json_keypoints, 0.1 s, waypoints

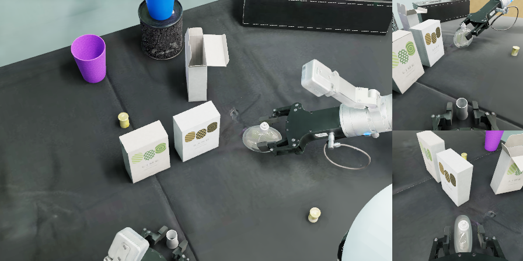R 489 -113 49, 43 75 -50, 87 -49 0, 45. L 372 111 19, 52 -79 -34, -84 -55 0, 33. Camera 6 207 961, 50 -19 -85, -36 -93 0
{"right": {"points": [437.5, -203.6, 109.4, 460.6, -97.2, 49.4, 516.8, -129.0, 49.5]}, "left": {"points": [310.3, 205.6, 60.2, 350.2, 96.8, 19.4, 394.3, 125.8, 19.3]}}

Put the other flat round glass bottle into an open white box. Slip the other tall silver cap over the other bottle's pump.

{"right": {"points": [436.6, -203.2, 105.5, 479.0, -108.2, 44.7, 496.4, -118.1, 44.7]}, "left": {"points": [311.2, 204.6, 59.6, 365.2, 105.1, 18.8, 381.9, 116.1, 18.8]}}
